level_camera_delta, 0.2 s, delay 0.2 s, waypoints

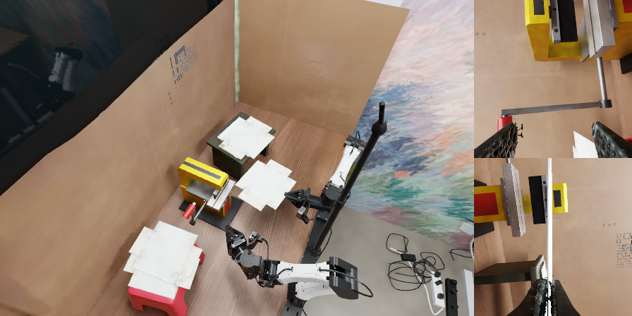R 219 1111 657, -97 -4 25, 5 -100 6, 2. L -30 1095 478, -50 9 86, 3 100 -9, 55. Camera 1367, 0 79 61, 100 0 0

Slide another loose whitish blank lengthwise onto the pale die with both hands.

R485540465509497495498 L550535490506514499499
